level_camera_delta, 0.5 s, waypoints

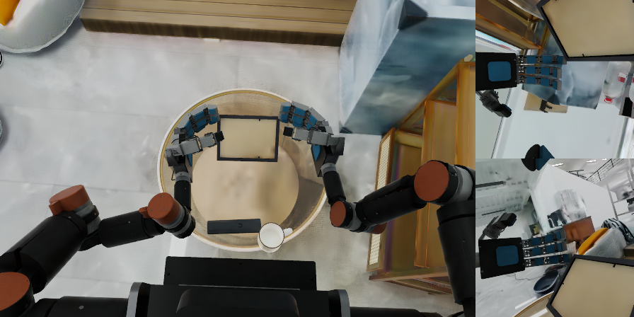R 133 961 478, -99 -13 9, 5 -78 -62, 121, tips -101 -41 148, -145 -176 140, -117 -193 138, -104 -235 124. L -64 973 472, 97 -9 21, -9 70 71, 121, tips -103 44 145, -139 177 140, -109 192 140, -93 233 128. Camera 1236, -1 93 37, 100 1 0

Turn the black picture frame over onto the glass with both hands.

R504502500501500500499t500500500i500499500m500499500r502503502 L498500498501500500499t500500500i499502499m499502500r503494503
